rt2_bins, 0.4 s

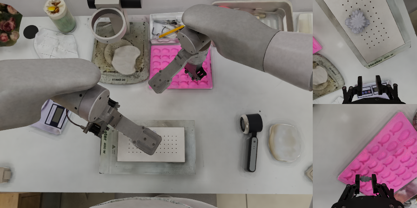R 445 -85 59, -1 0 -100, 75 66 -1, 23. L 273 134 191, 1 0 -100, -88 48 -1, 27. Camera 146 -9 878, 24 4 -97, 0 -100 -4

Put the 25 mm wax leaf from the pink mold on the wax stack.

0 101 143 147 128 128 128 195 139 161 116 128 128 128 159
